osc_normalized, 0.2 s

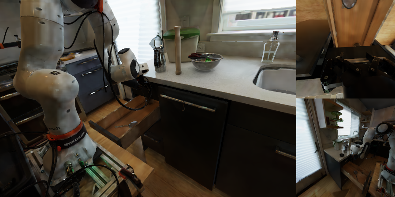R 563 106 -98, 40 7 -91, 0 100 8, 85. Camera -100 -567 370, 62 61 -50, 64 -76 -13

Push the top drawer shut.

[0.000, 0.000, 0.000, 0.000, 0.000, 0.000, -0.99]
